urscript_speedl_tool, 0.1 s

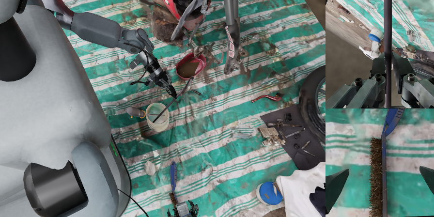R 69 1092 -15, -18 86 48, 93 -2 37, 93. L 57 938 438, 60 49 -63, 40 50 77, 10. Camera 1150, 0 93 37, 100 0 0

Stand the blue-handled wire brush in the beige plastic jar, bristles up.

speedl(in_tool([-0.006, 0.001, 0.001, 0.00, 0.00, 0.00]), a=5) # right
rq_move(17) # right
speedl(in_tool([0.000, 0.000, 0.000, 0.00, 0.00, 0.00]), a=5) # left
rq_move(255) # left
